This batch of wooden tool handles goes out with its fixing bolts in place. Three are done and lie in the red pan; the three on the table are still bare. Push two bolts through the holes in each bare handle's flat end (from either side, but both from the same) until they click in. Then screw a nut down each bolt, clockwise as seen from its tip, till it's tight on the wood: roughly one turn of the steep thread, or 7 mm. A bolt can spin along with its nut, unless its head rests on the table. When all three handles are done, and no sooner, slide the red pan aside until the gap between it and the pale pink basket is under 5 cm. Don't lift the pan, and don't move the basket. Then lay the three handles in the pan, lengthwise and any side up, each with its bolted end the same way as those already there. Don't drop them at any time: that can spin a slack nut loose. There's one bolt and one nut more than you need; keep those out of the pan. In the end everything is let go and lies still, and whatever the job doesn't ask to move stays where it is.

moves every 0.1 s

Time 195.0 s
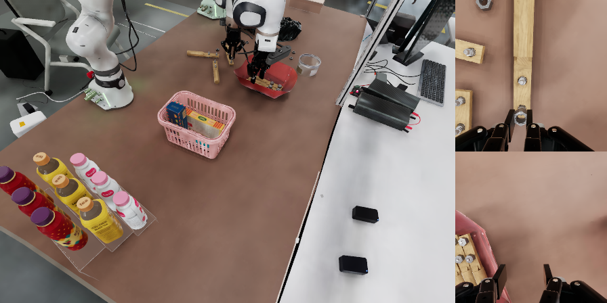C554 R545673475499600500425499433050e432566478 L519703564500600500598500519019e472576657

Le495503499
hold
hold
L501502500
L502502500
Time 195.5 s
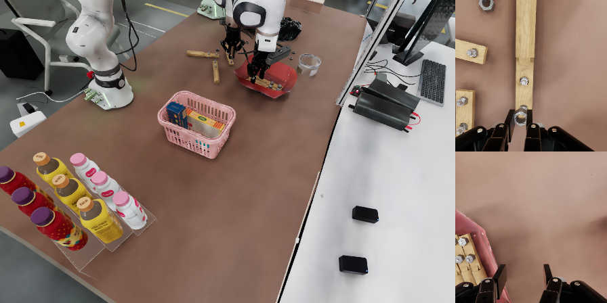C554 R545673475499600500425499433050e432566478 L519703564500600500598500519019e471577657

L502501500
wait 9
L500502498
L500504497
L500506497
L500508497e489513494
L500509497e487515494
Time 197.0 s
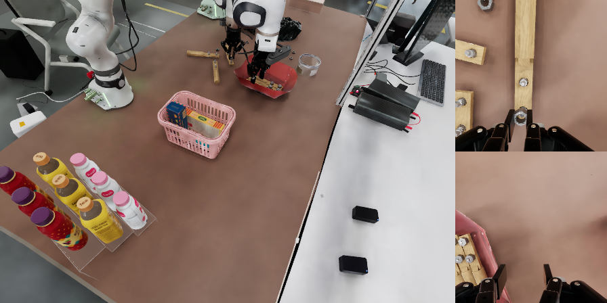C554 R545673475499600500425499433050e432566478 L519704565499600500598501519019e470578657

L501509497
L501509497
L500509497
L500508500e488513496
L499507504502500499490e486513497
